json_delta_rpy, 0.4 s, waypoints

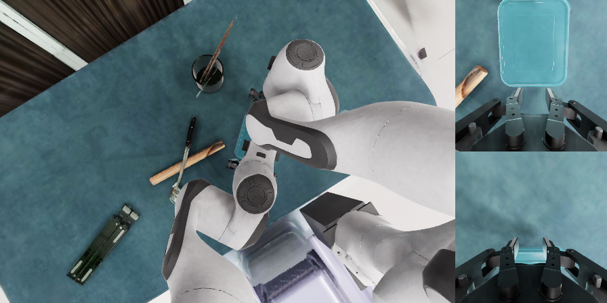R 457 -215 48, -7 13 -99, -77 -63 -3, 40. L 344 -86 44, 9 -12 -99, -77 -64 0, 40. Camera 384 -35 900, 4 -2 -100, -54 -84 0

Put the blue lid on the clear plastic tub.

{"right": {"position": {"x": -18.9, "y": 6.6, "z": 7.9}, "rotation": {"roll": -0.3, "pitch": 2.5, "yaw": -1.4}, "grip": 0.48}, "left": {"position": {"x": -0.5, "y": -3.6, "z": 12.3}, "rotation": {"roll": -0.6, "pitch": -0.6, "yaw": -1.2}}}
